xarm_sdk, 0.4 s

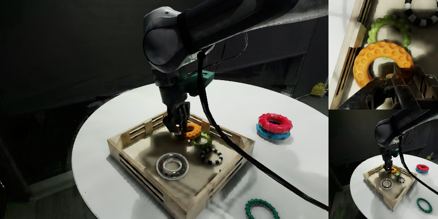R 654 282 30, -21 -10 -97, -50 86 2, 25. Camera 281 549 376, 77 -42 -49, -50 -86 -4
arm.set_servo_cartesian([654.4, 282.1, 29.9, 178.6, -13.4, -149.4])
arm.set_gripper_position(239)

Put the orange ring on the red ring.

arm.set_servo_cartesian([643.3, 261.5, 103.2, 179.1, -10.8, -149.4])
arm.set_gripper_position(4)
